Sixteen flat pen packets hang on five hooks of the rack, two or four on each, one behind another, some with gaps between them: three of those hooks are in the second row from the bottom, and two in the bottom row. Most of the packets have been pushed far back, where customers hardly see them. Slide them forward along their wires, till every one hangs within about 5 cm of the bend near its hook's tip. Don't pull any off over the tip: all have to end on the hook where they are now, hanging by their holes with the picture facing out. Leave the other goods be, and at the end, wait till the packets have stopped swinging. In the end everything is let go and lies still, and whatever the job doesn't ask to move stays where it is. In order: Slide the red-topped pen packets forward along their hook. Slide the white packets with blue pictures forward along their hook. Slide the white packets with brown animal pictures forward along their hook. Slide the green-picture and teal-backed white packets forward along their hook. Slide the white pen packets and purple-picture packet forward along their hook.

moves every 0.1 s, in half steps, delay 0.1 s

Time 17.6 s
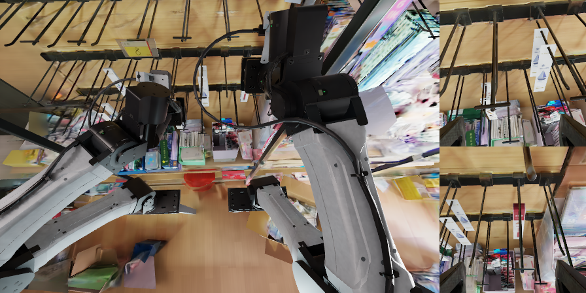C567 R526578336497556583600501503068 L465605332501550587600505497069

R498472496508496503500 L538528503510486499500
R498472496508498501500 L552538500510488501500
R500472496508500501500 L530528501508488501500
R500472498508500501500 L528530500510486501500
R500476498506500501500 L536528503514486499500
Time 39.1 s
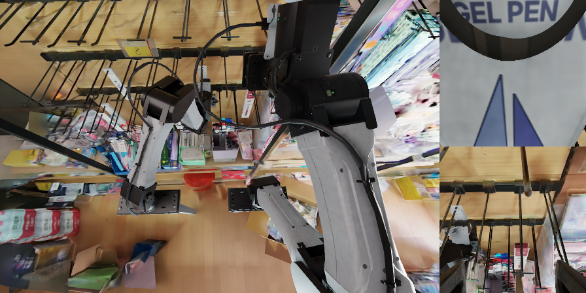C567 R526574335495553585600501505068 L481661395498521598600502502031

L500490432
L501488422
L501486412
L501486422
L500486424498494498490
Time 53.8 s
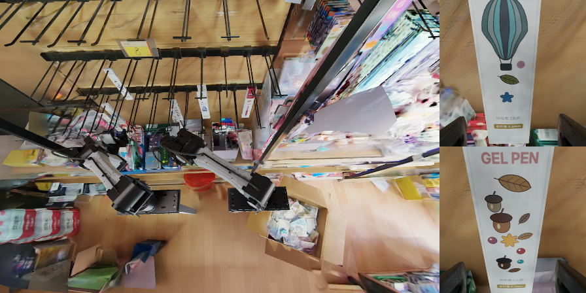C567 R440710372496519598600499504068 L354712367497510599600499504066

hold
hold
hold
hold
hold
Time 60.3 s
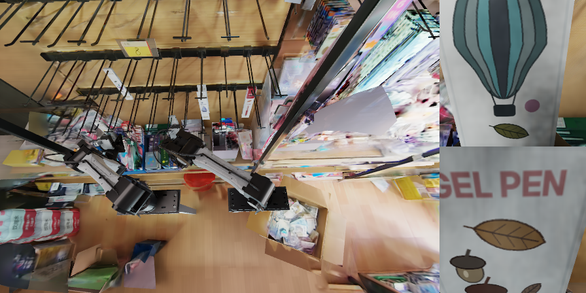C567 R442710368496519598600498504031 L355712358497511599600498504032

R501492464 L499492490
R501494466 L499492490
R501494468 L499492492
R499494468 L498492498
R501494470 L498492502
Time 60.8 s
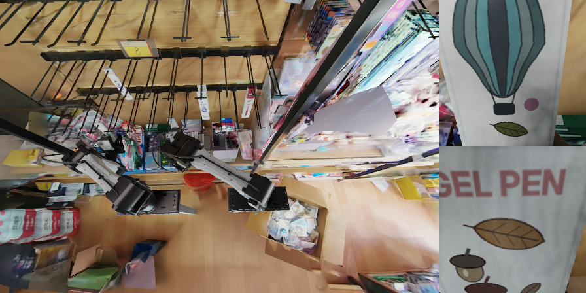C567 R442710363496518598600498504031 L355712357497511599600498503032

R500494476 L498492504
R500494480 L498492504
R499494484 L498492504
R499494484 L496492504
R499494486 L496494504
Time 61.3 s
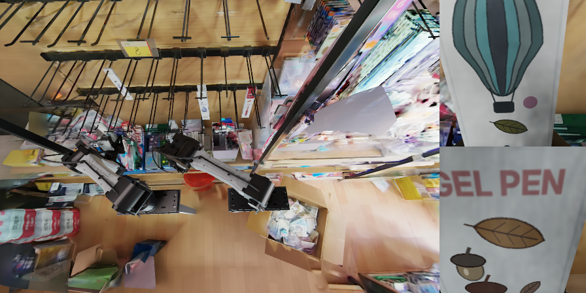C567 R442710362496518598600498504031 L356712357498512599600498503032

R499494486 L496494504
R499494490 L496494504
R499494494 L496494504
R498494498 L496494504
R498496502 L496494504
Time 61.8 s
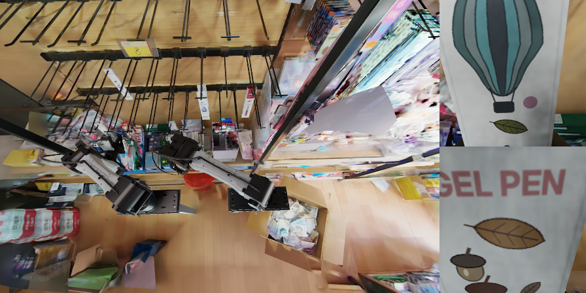C567 R442710360497519598600498504031 L356712357498512599600498503032

R498494504 L496494504
R498494504 L496494504
R498496504 L496494502
R498496504 L496496502
R498496504
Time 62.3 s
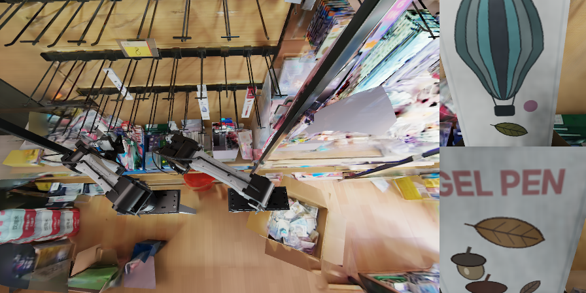C567 R442710360497519598600498503031 L355711357498511599600498503032

R498496502
R498496502
R498496502
R498496502
R498496502
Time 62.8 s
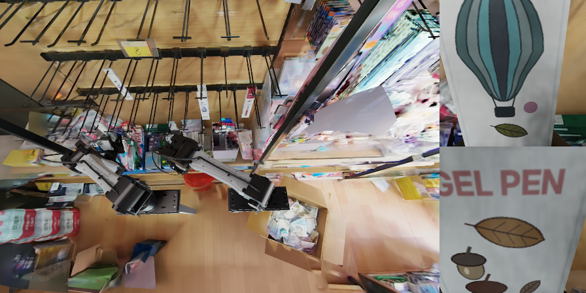C567 R442710360497519598600498503031 L355711357498511599600499503032

R498496502
R498496502
R498496502
R498496502
R498496502
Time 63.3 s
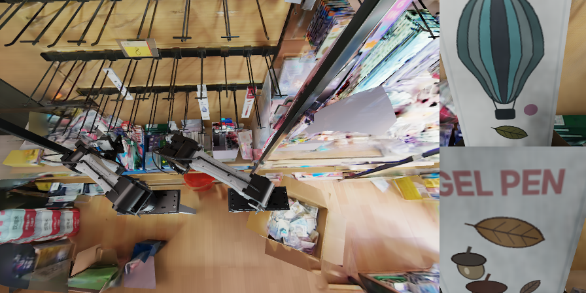C567 R442710360497519598600498503031 L355711357498511599600499503032

R498496502
R498496502
R498496502
R498496502
R498496502
R498496502
R498496502
R498498502500500500537 L502500500500500498537
R500498502500500500537 L502500500500500498537
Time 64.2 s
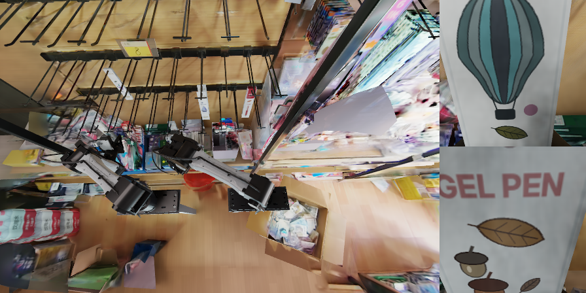C567 R442709360497519598600498503046 L355711357498511599600499503046

R500500500500500500521 L502500500500500498521
hold
hold
hold
R503502488 L503500470496500500500
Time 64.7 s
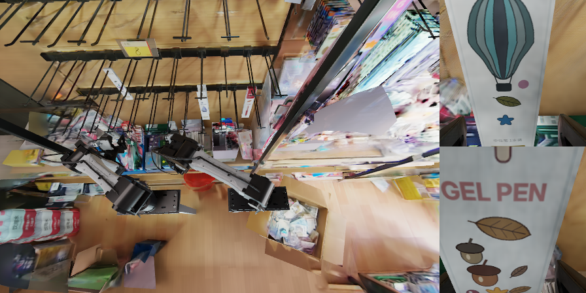C567 R442709360497519598600499503067 L355711357498511599600498503067

R504502476 L503500440492500501500
R505504466 L505500414488500501500
R501502470 L508504432492500503500
R501500470 L519492437492506505500
R503496468 L532484434488508503500
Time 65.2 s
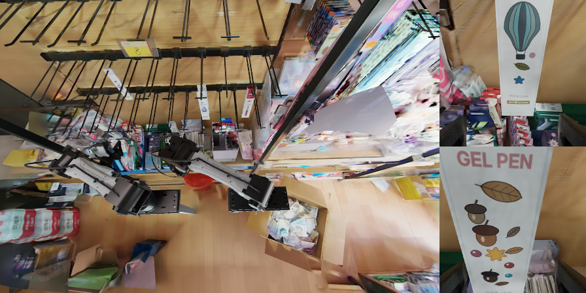C567 R442710356497519598600498503067 L354710345495516599600495505067

R503498462 L534470427486510505500
R502498458 L534450435489510511500
R503498460 L543438447491512515500
R505498462 L552436456493514515500
R504498472 L543456469495512514500
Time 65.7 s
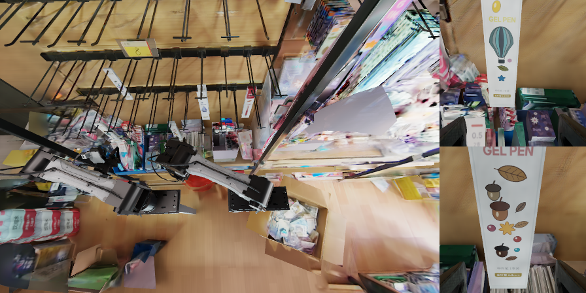C567 R442710349497519598600498504067 L360700333500526596600492502067

R504498472 L544456474497510514500
R505498468 L555452472493508507500
R505498462 L563442469492506505500
R505500470 L544454478495506508500
R506500482 L544456482495504508500
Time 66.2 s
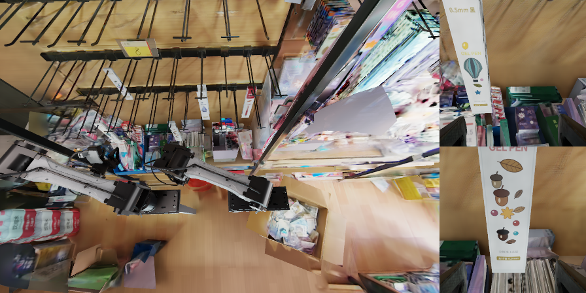C567 R442709344496519598600498504067 L367687328502530595600497499067

R507500493 L556456483494502503500
R506500495 L566446481492502501500
R504500494 L547462486494502503500
R504500494 L549464492494500503500
R502502494 L561464493492500501500
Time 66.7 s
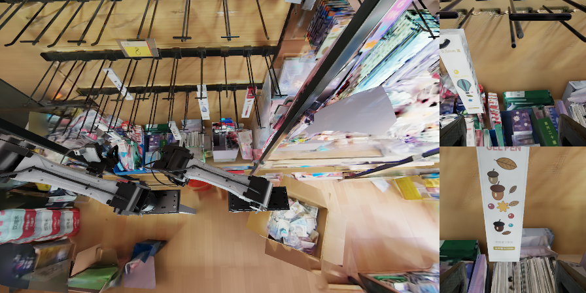C567 R443709343497519598600499503067 L374676325501532595600500499067

R501502494 L571452494492498499500
R500500496 L552464500494500499500
L552468506494498498500
L557466511494496496500
L569454516494494496500
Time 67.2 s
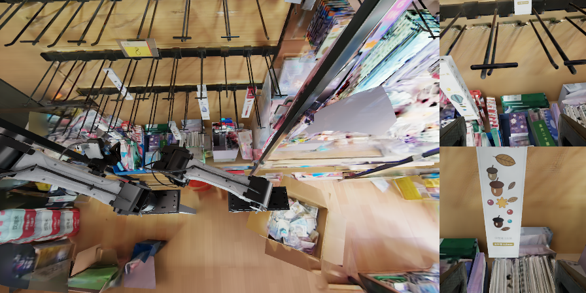C567 R443709342497519598600498503067 L384664326499533594600506499067

L551472510495494492500
L540478523495490490500
L535478537499490492500
L540470552501490492500
L527488532497488488500
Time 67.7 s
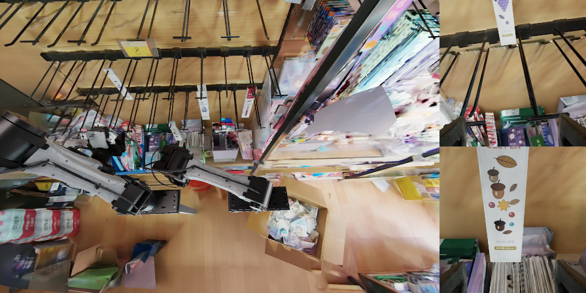C567 R443709342497519598600498503067 L392653335498529596599511499067

L511498539499486486500
L498502552501486488500
L496504570503488488500
L492516551501488488500
L488532551497488486500
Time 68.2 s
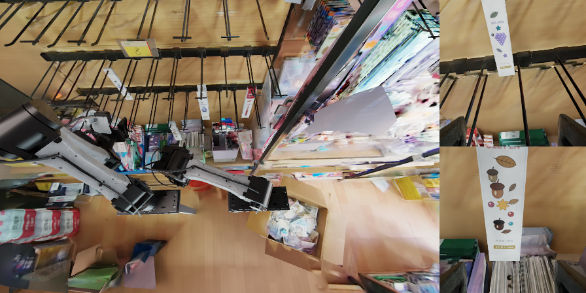C567 R443709342497519598600498503067 L393647347496523597599510502067

L485544559497490486500
L483546577499492488500
L487544553497492490500
L488550551493492487500
L487556557493492487500
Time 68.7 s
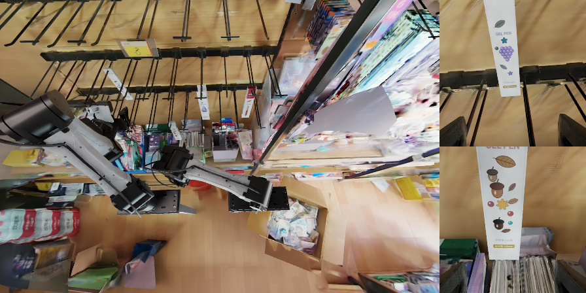C567 R443709342497519598600498503067 L390649360495520598600506504067

L486566571493492485500
L494562548491492485500
L494554550491492489500
L495554560489492491500
L496554572491494493500
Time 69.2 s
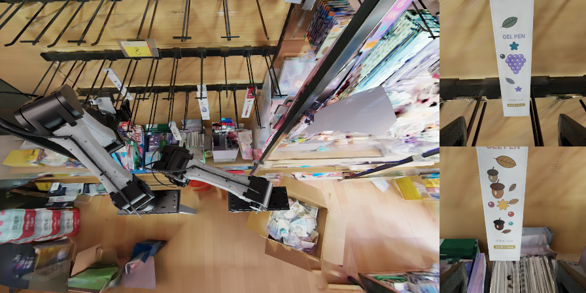C567 R443709342497519598600498503067 L388653374494519598600502505067

L500552550491494493500
L499550540491492493500
L499550536489494493500
L501548536490494495500
L503546530490496495500
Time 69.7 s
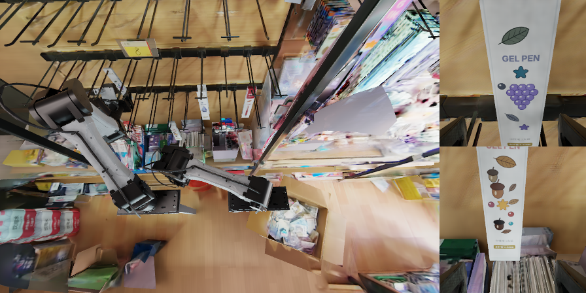C567 R443709342497519598600498503067 L387654385494519598600501506067

L504548524490496495500
L504544520490496495500
L504542518492496497500
L504540518492496497500
L504540518492496497500
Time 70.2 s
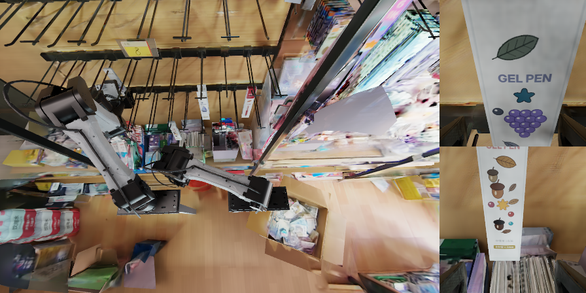C567 R443709342497519598600498503067 L386655390493521598600501507067

L504538518492498497500
L503536514492498497500
L503534508494498498500
L503532506494498498500
L506532504494498498500
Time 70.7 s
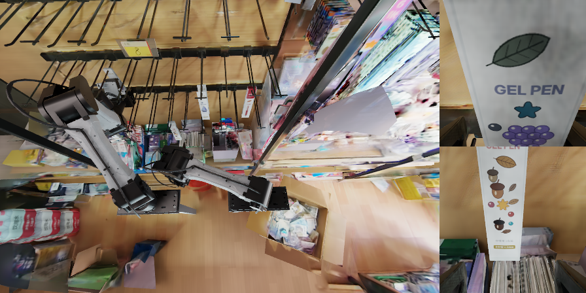C567 R443709342497519598600498503067 L386656391493522597600500507067

L506532504
L504532504494498499500
L506532501494498498500
L504530496494498498500
L502522494
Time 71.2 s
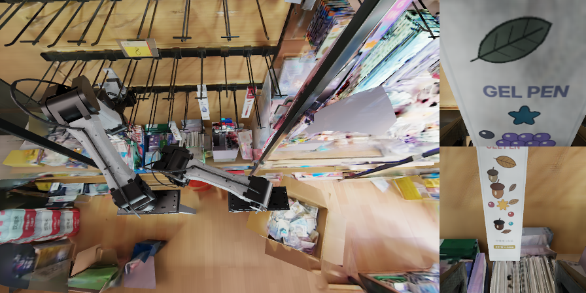C567 R443709342497519598600498503067 L387659392493523597600500508067

L500510496
L500504498
L500504498
hold
hold
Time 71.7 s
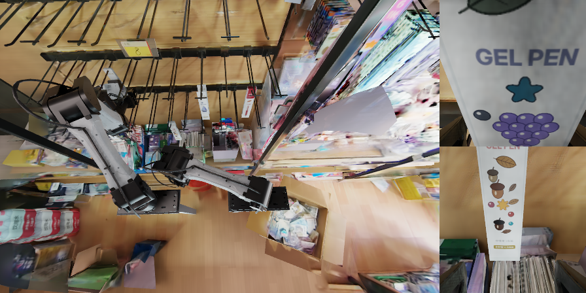C567 R443709342497519598600498503067 L387660392492524597600500508067

hold
hold
hold
hold
hold
hold
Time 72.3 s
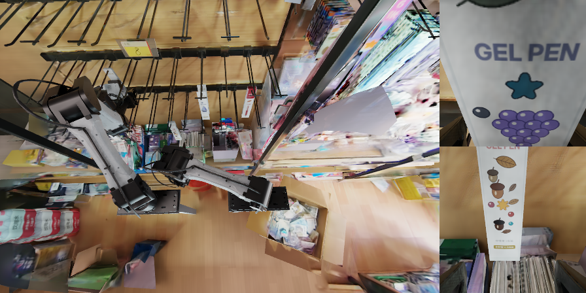C567 R443709342497519598600498503067 L387660392492524597600500508067

hold
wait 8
L504500498500500500460
L508500499500500500460
L508500499500500500475
L504500498500498500490
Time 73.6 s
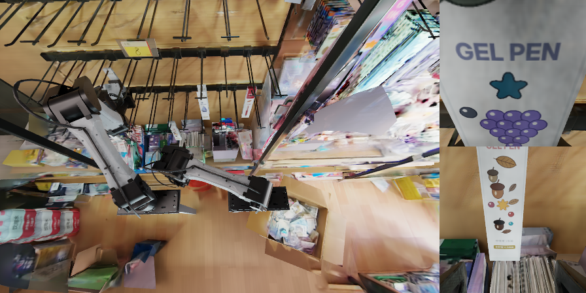C567 R443709342497519598600498503067 L387660392493524597600500508032

L504496496500498500491
L504490494500498500491
L505488464
L508486434
L506488434
L502486428498500502490
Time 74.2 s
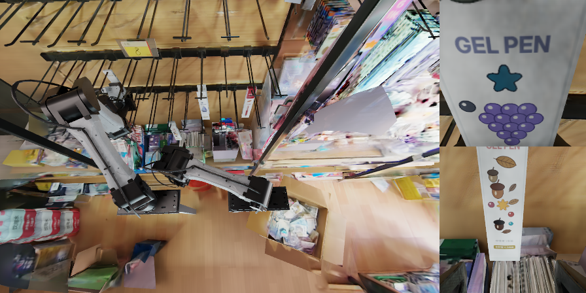C567 R443709342497519598600498503067 L389660386491524597600499509032

L501484420
L500486428
L502486430
L504486430498504504490
L504486430
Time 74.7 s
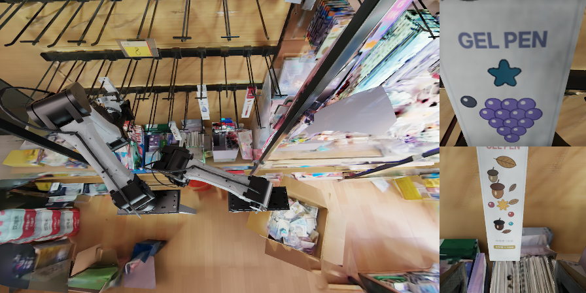C567 R443709342497519598600498503067 L390659372491525596599498510031

L502486452
L503488460
L503486462
L503488462
L503488466
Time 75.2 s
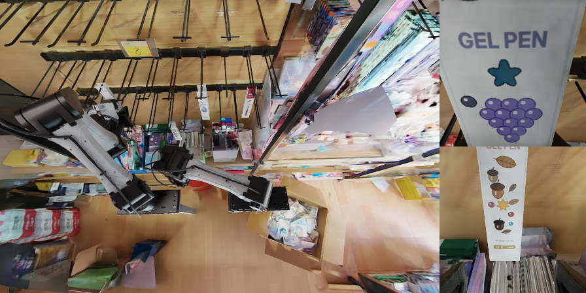C567 R443709342497519598600498503067 L390658364492526596600498509031

L503488470
L502488472
L500488472
L500488474
L502488476
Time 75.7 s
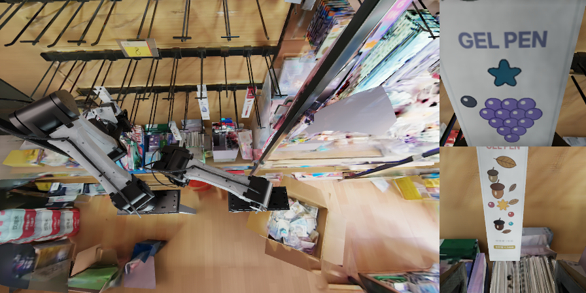C567 R443709342497519598600498503067 L390657360492526596600498509031

L502488482
L501490486
L501490488
L501490490
L501490490
L501490492
